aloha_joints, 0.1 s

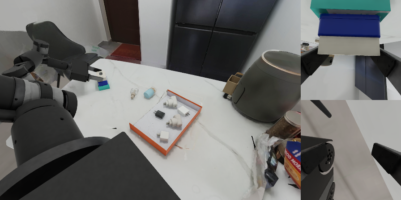R joints 92 -92 73 30 -10 -19 -157, 259 -404 -429, 23 3 -97, 6 -100 -2, 86. L joints -43 -20 44 -36 -144 83 -80, 355 816 83, 80 -32 -51, 37 93 0, 82. Torso joints 479. Base. Head 50 46. Camera 123 60 607, 45 53 -72, 76 -65 0
[-0.754, -0.350, 0.766, -0.637, -2.512, 1.446, -1.397, 0.95, 1.604, -1.597, 1.267, 0.526, -0.166, -0.338, -2.746, 1.00, 0.479, 0.000, 0.000, 0.000, 0.872, 0.802]

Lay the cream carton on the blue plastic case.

[-0.760, -0.350, 0.773, -0.629, -2.513, 1.449, -1.395, 1.00, 1.604, -1.597, 1.267, 0.526, -0.166, -0.338, -2.746, 1.00, 0.479, 0.000, 0.000, 0.000, 0.872, 0.802]
